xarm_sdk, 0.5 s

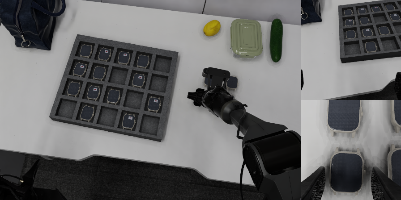R 390 -185 22, 38 -5 -93, -9 -100 1, 47. L 95 290 241, 82 -9 -57, -18 -98 -10, 100. Camera 16 -40 936, 35 5 -93, 13 -99 0
right.set_servo_cartesian([389.6, -184.6, 22.3, 179.2, -22.3, -5.0])
right.set_gripper_position(404)
left.set_servo_cartesian([94.8, 289.7, 240.6, -169.8, -54.5, -18.9])
left.set_gripper_position(850)

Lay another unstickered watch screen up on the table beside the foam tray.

right.set_servo_cartesian([374.8, -218.5, 106.7, 180.0, -24.8, -3.4])
right.set_gripper_position(409)
left.set_servo_cartesian([151.0, 288.9, 247.7, -174.7, -43.3, -14.5])
left.set_gripper_position(406)
